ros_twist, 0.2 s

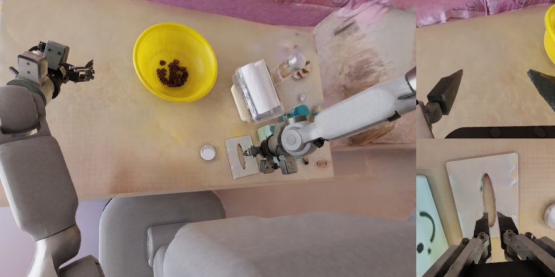R 241 -244 53, -1 1 -100, -16 99 1, 14. L 532 321 133, 77 -25 -59, -31 -95 1, 88. Camera 151 200 850, 17 -34 -92, -7 -94 33

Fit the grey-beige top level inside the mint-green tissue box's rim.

right_twist: {linear: {x: -0.001, y: 0.001, z: -0.003}, angular: {x: 0.00, y: 0.00, z: 0.00}}
right_gripper: {position: 0.014}
left_twist: {linear: {x: 0.000, y: 0.000, z: 0.000}, angular: {x: 0.00, y: 0.00, z: 0.00}}
left_gripper: {position: 0.088}
